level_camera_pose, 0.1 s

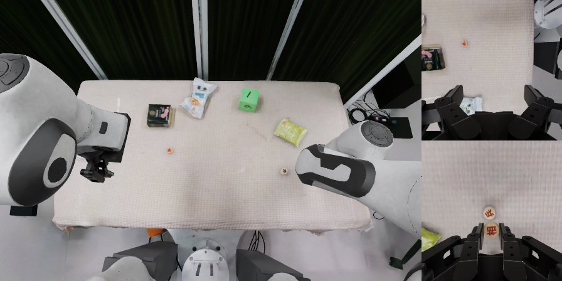R 371 784 188, 1 100 0, -7 0 -100, 22. L -237 535 161, 0 100 1, -9 1 -100, 85. Camera 853, 0 94 35, 100 0 0
R593696297501600500493500400022 L441634290500600501491501400085

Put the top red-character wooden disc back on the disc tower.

R597699298500600500495500400013
